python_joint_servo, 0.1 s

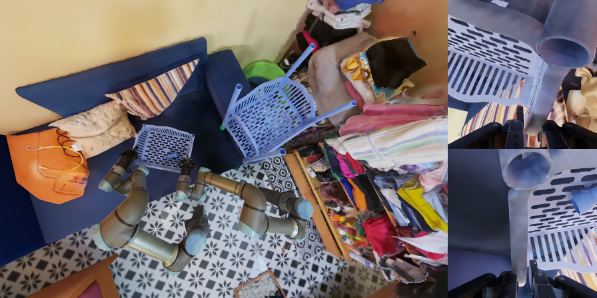R joints 148 -28 68 -152 -146 78, 511 303 165, 81 -25 -52, 40 89 20, 14. L joints 122 -32 93 -195 -147 19, 663 651 167, 76 -51 -40, 39 85 -34, 16. Camera 381 210 1334, 11 -15 -98, -24 -96 12
right.servo_j([2.582, -0.490, 1.179, -2.653, -2.548, 1.359])
right.gripper.move(0.014)
left.servo_j([2.124, -0.565, 1.618, -3.399, -2.565, 0.337])
left.gripper.move(0.016)

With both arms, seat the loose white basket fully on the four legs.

right.servo_j([2.581, -0.612, 1.215, -2.583, -2.550, 1.343])
right.gripper.move(0.000)
left.servo_j([2.121, -0.715, 1.673, -3.314, -2.559, 0.325])
left.gripper.move(0.000)
